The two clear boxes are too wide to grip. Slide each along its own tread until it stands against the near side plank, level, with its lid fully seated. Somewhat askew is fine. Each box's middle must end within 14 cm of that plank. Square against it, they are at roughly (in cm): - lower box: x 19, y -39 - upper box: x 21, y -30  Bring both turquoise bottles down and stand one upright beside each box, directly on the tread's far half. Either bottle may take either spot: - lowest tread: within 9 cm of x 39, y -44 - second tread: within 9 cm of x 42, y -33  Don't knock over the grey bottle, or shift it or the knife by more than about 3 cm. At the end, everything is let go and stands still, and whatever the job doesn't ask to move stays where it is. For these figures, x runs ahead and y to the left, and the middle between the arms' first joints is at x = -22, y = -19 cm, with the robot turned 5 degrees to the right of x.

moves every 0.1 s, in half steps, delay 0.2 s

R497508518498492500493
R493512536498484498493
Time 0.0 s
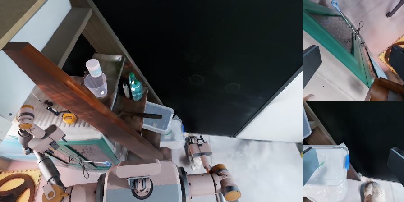C557 R579810368492536593600502508078e605785219 L360732323499600500434499425078e320727319

R492518552498476494488
R489522559496474494490
R491524565496472494487
R489524565496470496489
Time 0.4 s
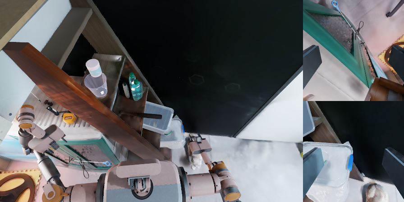C557 R577814375481538590598502520065e619786230 L360732323499600500434499425078e320728319

R491524565496470494487
R493524564496472494490e598458628
R493524564495472494487
R493524566495472494489
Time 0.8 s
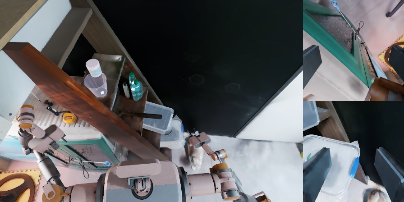C557 R574820387464542583592500540048e642781254 L360732323499600500434499425078e320728319

R495524566496472494486
R497526564494472496489
R499528564492474497487
R497528568492476497490
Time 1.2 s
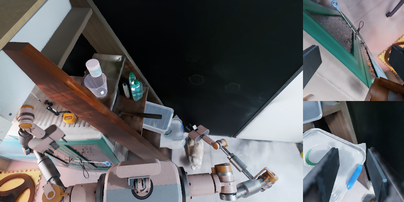C557 R570825398450545574582498557031e655772278 L360732323499600500434499425078e320728319

R496514548494486502500
R491508537496488504490
R493512538498484500490
R495512540496486500500
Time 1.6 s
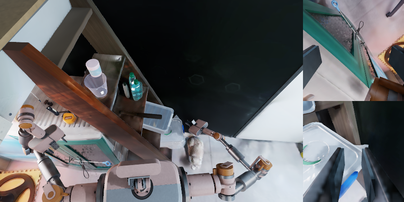C557 R569831409440550562571498570016e653771294 L360732323499600500434499425078e320728319

R496504526498492500500
R498502520498494500491
R498506520498492498491
R498504520500492498500
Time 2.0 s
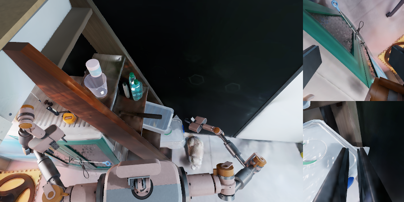C557 R568833415435551556565499576004e648774301 L360732323499600500434499425078e320728319

R499502518500494500500
R499502516498496500500
R499502514498496500500
R499502514500494500500
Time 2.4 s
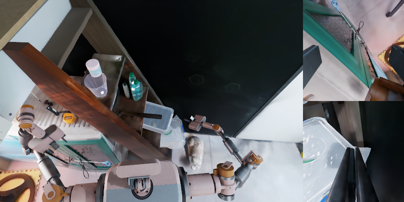C557 R568835418432552552560500580000e645775305 L360732323499600500434499425078e320728319

R501502512
R501500508
R502498504
hold
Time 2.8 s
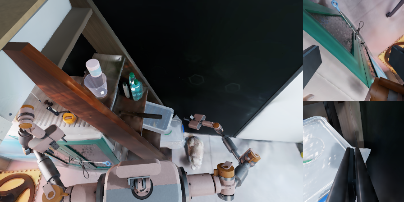C557 R567836421431553549558500581000e643776308 L360732323499600500434499425078e320728319

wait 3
R481510513496498494500
R462524523493498489500
R449528532493498487500
R445532534493500487500
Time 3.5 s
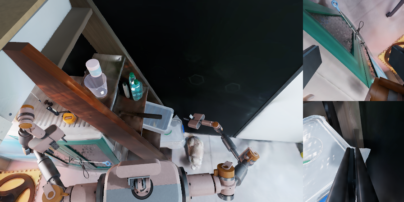C557 R565837422432555548558501581000e641776311 L360732323499600500434499425078e320728319

R445532534493500485500e440516549
R445532534491498485500e432520547
R443530536493500487500
R445530536493500489500
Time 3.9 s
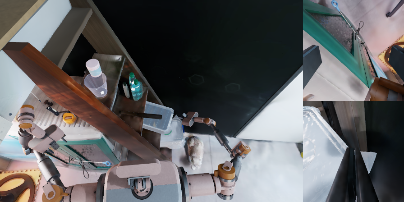C557 R556844428437563545558500581000e633777320 L360732323499600500434499425078e320728319

R445536532493498489500
R449540532493500489500e417514539
R452544528495500494500e412520527
R450546524496500498500
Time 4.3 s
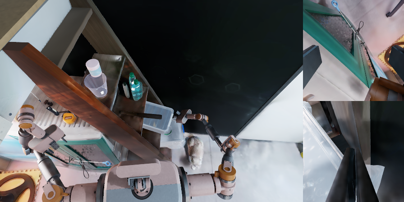C557 R545851435442571541558500581000e620778331 L360732323499600500434499425078e320728319

R456552521
R460554519
R470538502
R477526482
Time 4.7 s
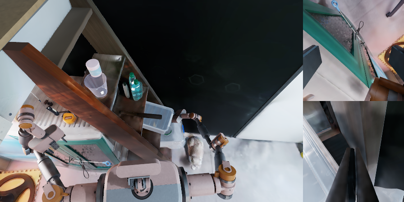C557 R537861439445574538557500582000e603781336 L360732323499600500434499425078e320728319

R486514469
R493506461502498502500
R496500456504496504500e534526457
R496504448502496504500
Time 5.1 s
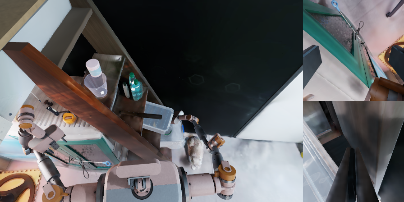C557 R531865439445574540558500581000e598783336 L360732323499600500434499425078e320728319

R494504445502496504500
R494504445502494504500
R494506445502494506500
R494506445502496506500
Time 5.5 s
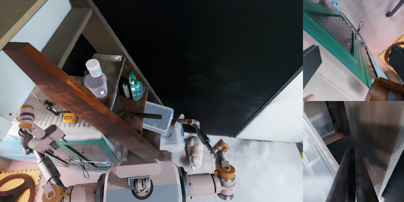C557 R531864430441570541556499583000e605788327 L360732323499600500434499425078e320728319

R495508443502496504500
R495508441502494504500
R495508443502494504500
R495506443502494504500
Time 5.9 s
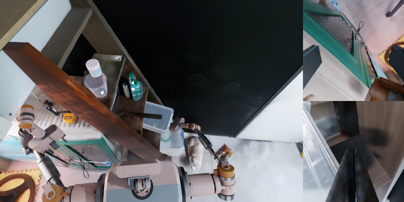C557 R529864421437566542554498584000e611791319 L360732323499600500434499425078e320728319

R494508445500494504500
R494508453500496504500
R495508461e505512468
R498508472498496502500
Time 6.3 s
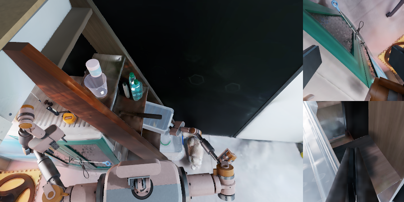C557 R528863413434563541552498585000e615793312 L360732323499600500434499425078e320728319

R498508476
R496508476
R496508474500498500500
R498508474
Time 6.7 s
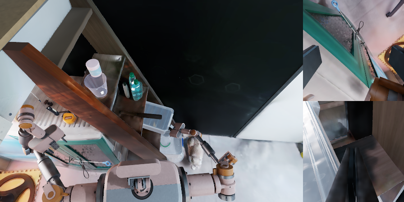C557 R528863409433561541551499586000e615794308 L360732323499600500434499425078e320728319

R498510472498496502500
R496510470498494502500
R494510473
R494510477
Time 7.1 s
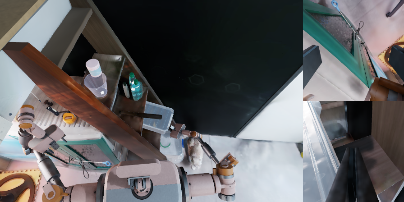C557 R529863407432560543552496586000e616795306 L360732323499600500434499425078e320728319

R494510479494496500500
R494510479494496500500
R494510479
R492508479
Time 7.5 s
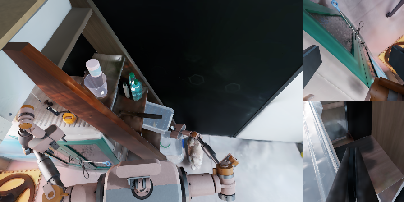C557 R529863407432559543552497586000e617795305 L360732323499600500434499425078e320728319

R492510479
R494510479
R493510481
R491510481
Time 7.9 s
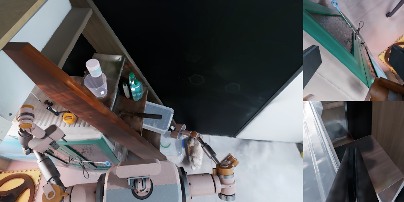C557 R529863407432560543552497586000e617795305 L360732323499600500434499425078e320728319

R492510479
R494510479
R494510479
R494510479
R500508506
R508508529
R517500539
R529490544500500502500
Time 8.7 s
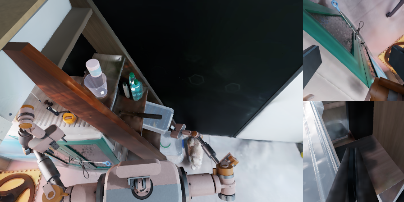C557 R529863407432560542551498586000e616795306 L360732323499600500434499425078e320728319

R550458532504504504500
R563432515504504506500
R572418504504502506500
R574416504504504506500
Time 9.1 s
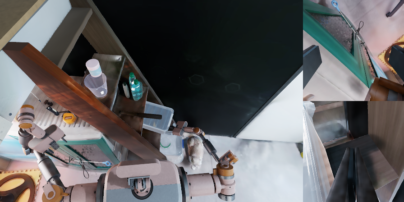C557 R533862412430560539549500587000e616793310 L360732323499600500434499425078e320728319

R564408503505502506500
R554402504505500506500e546478478
R542396503505500506500e539480485
R532390505505500506500
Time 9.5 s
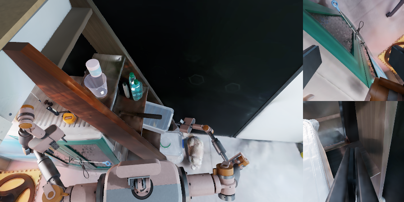C557 R548842413427555542550500586000e630788306 L360732323499600500434499425078e320728319

R520388506505498506500
R514390505505496506500
R510386505506496504500
R508386505506496504500
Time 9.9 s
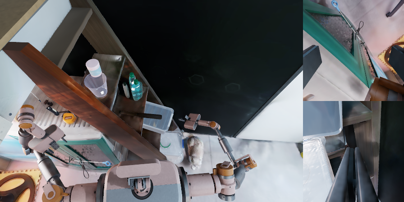C557 R553821413424550543550501587000e637783304 L360732323499600500434499425078e320728319

R508386505505496506500e513480513
R510386505505496506500e509484515
R509390507505498506500
R507394507505498506500
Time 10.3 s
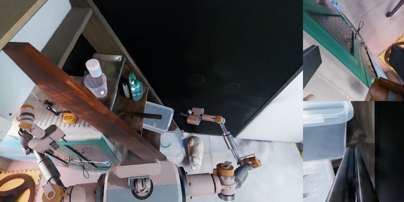C557 R554798414421545542547501588000e641778307 L360732323499600500434499425078e320728319

R506416504504498504500
R506432502504498502500
R504464500
R502488500
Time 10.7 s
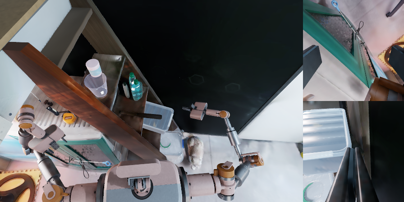C557 R555779415419541542546501589000e643774311 L360732323499600500434499425078e320728319

hold
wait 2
R477504512498500498500
R454510524
R439512529498498496500
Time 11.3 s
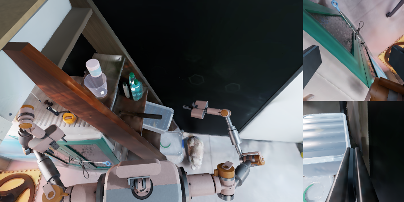C557 R556776415418540542546500589000e644773311 L360732323499600500434499425078e320728319

R437514531498500494500
R435512533498500494500
R433514533498498496500
R433514535498498496500
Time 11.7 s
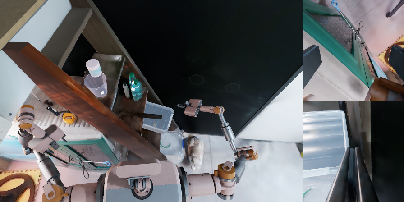C557 R544779421420544541546500589000e636774321 L360732323499600500434499425078e320728319

R433514533496500496500
R433512533496500494500
R435512533498500494500
R435512533498500496500e435504541
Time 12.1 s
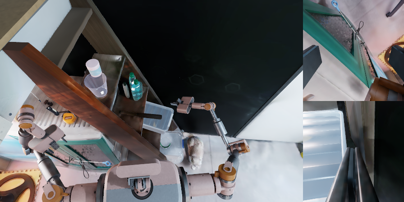C557 R533782427421547540545501589000e628774329 L360732323499600500434499425078e320728319

R433514533498500496500e429504538
R431514533498498496500
R433512533498498496500
R435518531496500496500
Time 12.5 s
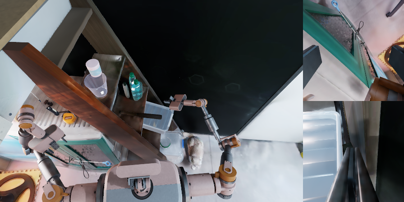C557 R518785435424551539546500589000e614774338 L360732323499600500434499425078e320728319

R435522531
R438530527498500496500e426504518
R440536523e423508512
R440536519
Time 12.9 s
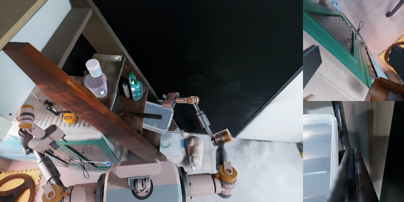C557 R507789440425554538545500589000e604772344 L360732323499600500434499425078e320728319

R446542520
R460532501
R472522480
R481510464
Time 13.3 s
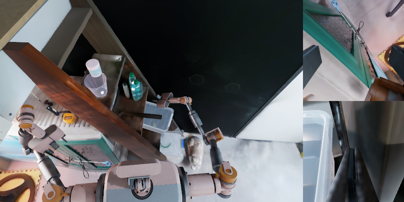C557 R495797445426555538545500589000e591773346 L360732323499600500434499425078e320728319

R489504459e500530474
R488500451e500532470
R486500447500498502500
R483502440
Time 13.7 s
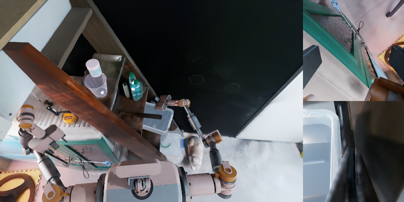C557 R492798440426555539546499589000e590777343 L360732323499600500434499425078e320728319

R485504441
R485506441500496500500
R483504440
R485504441
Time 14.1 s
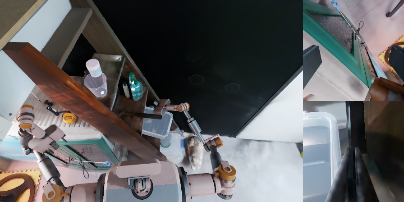C557 R489797429425553539546499589000e592782337 L360732323499600500434499425078e320728319

R485504441500496500500
R484506445
R488506453e500522472
R491506461e498518476
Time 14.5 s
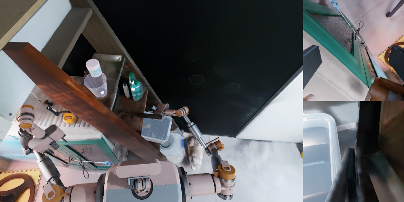C557 R486797418424553538544499590000e594786333 L360732323499600500434499425078e320728319

R494506475
R494506479500498500500
R494504479
R494506477
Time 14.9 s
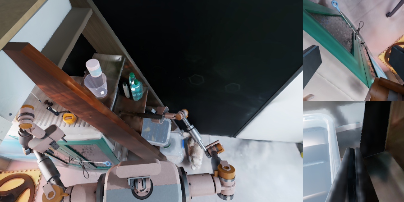C557 R484797412424552538544499590000e594789329 L360732323499600500434499425078e320728319

R496506480
R496506480
R496506480
R496506480
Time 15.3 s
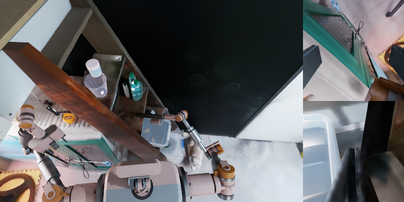C557 R484797410424552538544498590000e594790328 L360732323499600500434499425078e320728319

R495506482
R495506484
R495506486
R495506486
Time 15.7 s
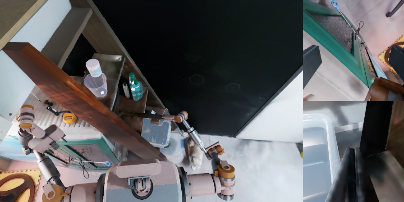C557 R484797409424552540545497589000e595790327 L360732323499600500434499425078e320728319

R495506486
R495506486
R495506486
R495506486
R495506486
R493506485
R495506486
R495506486
R495506484
R495506486
R503502510
R511500533
R527488542498500504514
R538474547502504506507
R557452543505506508500
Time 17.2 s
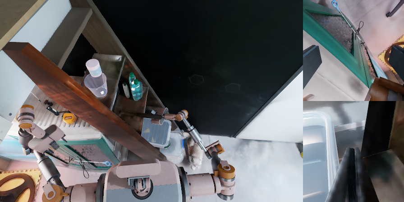C557 R485798411423553536542500591003e595789328 L360732323499600500434499425078e320728319

R571440538505510510500
R577428536507512513513
R575422536507510513513
R556408527507510513515
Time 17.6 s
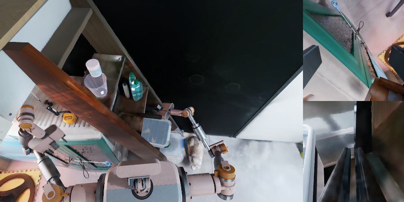C557 R496788419422547541547500588009e600787330 L360732323499600500434499425078e320728319

R541398519507508511511
R519388510509506511515
R506386502507506509511e490480527
R498384498507504509514e483476533
